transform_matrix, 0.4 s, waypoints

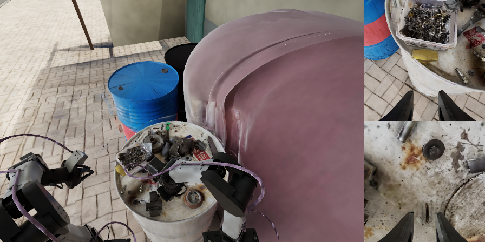R 194 -20 32, 8 8 -99, 65 -76 -1, 19. L 266 316 159, 50 -54 -68, -68 -73 7, 23. Camera -128 -63 834, 70 -4 -72, -7 -100 -2
right matrix: 0.758 0.648 0.075 0.194 0.644 -0.761 0.077 -0.020 0.108 -0.010 -0.994 0.032; gripper: 0.019
left matrix: 0.529 -0.685 0.501 0.266 -0.432 -0.725 -0.536 0.316 0.731 0.067 -0.679 0.159; gripper: 0.023

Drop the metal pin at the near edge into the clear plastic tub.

right matrix: 0.735 0.677 0.045 0.192 0.675 -0.736 0.046 -0.023 0.064 -0.003 -0.998 0.018; gripper: 0.020
left matrix: 0.527 -0.685 0.503 0.266 -0.430 -0.725 -0.537 0.316 0.733 0.067 -0.677 0.160; gripper: 0.022
